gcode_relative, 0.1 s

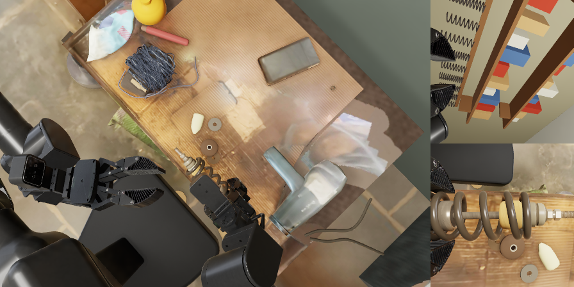R 336 -62 57, 7 32 -94, 100 1 8, 59. L 272 41 390, 71 -60 38, -70 -67 24, 29. Camera 347 -32 1061, 6 7 -100, 73 -68 0

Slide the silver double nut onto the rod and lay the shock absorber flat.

T1 G91 G1 X-0.6 Y-1.1 Z-2.4 A-1.4 B-0.2 C-0.3 S17.9
T2 G91 G1 X0.0 Y0.0 Z0.0 A0.1 B-0.1 C-0.1 S29.7
